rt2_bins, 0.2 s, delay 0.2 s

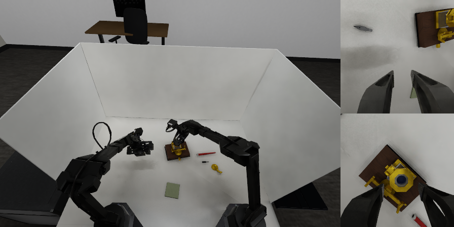R 441 -14 116, 15 20 -97, 82 -58 1, 59. L 332 178 144, 18 -34 -92, 0 -94 35, 27. Camera -114 69 943, 70 -3 -72, -1 -100 3

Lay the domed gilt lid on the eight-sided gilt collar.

0 119 111 127 123 130 140 30 128 128 128 128 128 128 157
